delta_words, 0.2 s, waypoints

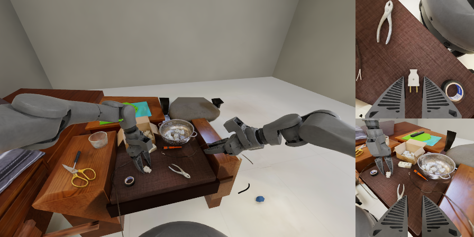R 152 486 499, -58 68 45, 61 0 79, 35. L -173 646 517, 19 98 -10, -48 0 -88, 45. Base. Camera 668, 0 54 84, 100 0 0

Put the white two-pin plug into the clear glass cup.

R tipaway 0 open 1 L right 1 down 2 near 1 open 1
